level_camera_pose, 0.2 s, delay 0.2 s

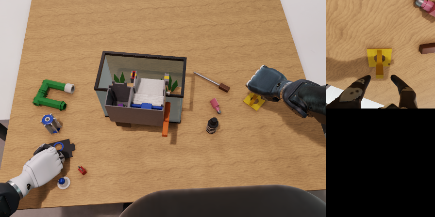R 286 803 461, 23 93 27, -74 -2 67, 31, tips 11 92 174, 12 141 182, -3 97 122, -22 100 124, -41 101 123. L -329 851 283, -30 64 71, 94 8 32, 32, tips -10 94 175, -10 143 186, 4 98 123, 23 100 124, 41 103 123. Camera 886, 0 89 45, 100 0 0
R572701365523593527426498567031t500500500i500500500m500500500r500500500l500500500 L418713321470564571594508532032t500500500i500500500m500500500r500500500l500500500

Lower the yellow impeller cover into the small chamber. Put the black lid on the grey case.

R571702365523594526425499567029i500501500 L418713321472563572595508531030
